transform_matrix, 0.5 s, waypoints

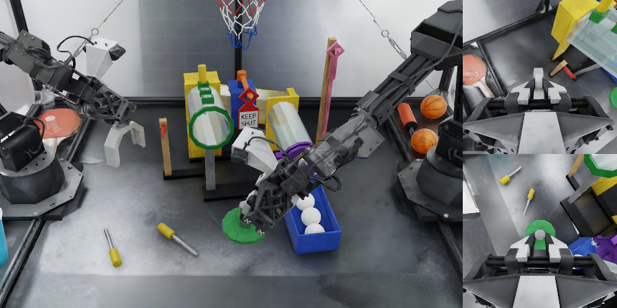R -157 -13 105, 31 52 -79, 91 -39 10, 22. L 64 258 172, 56 -32 -77, -47 -88 2, 16. Camera -830 7 729, 81 1 -59, 1 -100 0
right matrix: 0.260 0.914 0.312 -0.157 0.757 -0.394 0.522 -0.013 0.600 0.101 -0.794 0.105; gripper: 0.022
left matrix: 0.681 -0.474 0.558 0.064 -0.353 -0.880 -0.316 0.258 0.642 0.018 -0.767 0.172; gripper: 0.016

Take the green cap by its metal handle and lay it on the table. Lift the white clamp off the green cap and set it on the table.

right matrix: 0.374 0.892 0.254 -0.161 0.734 -0.452 0.507 -0.018 0.567 -0.004 -0.824 0.072; gripper: 0.000
left matrix: 0.644 -0.454 0.616 0.074 -0.331 -0.891 -0.310 0.266 0.690 -0.004 -0.724 0.121; gripper: 0.000
